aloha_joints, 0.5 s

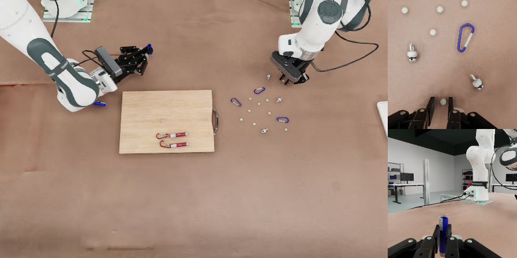R joints 2 43 17 -125 63 95 -164, 255 -147 87, -63 77 1, 77 63 -1, 13. L joints -17 6 -10 -166 -14 176 35, 329 369 13, 7 -8 -99, -77 -64 0, 23. Camera 872 23 1030, -32 0 -95, -1 100 0
[-0.297, 0.113, -0.179, -2.891, -0.239, 3.079, 0.610, 0.27, 0.032, 0.748, 0.300, -2.187, 1.106, 1.665, -2.860, 0.14]

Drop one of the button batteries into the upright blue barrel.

[-0.293, 0.123, -0.184, -2.897, -0.222, 3.094, 0.603, 0.00, 0.032, 0.746, 0.300, -2.187, 1.106, 1.665, -2.860, 0.00]
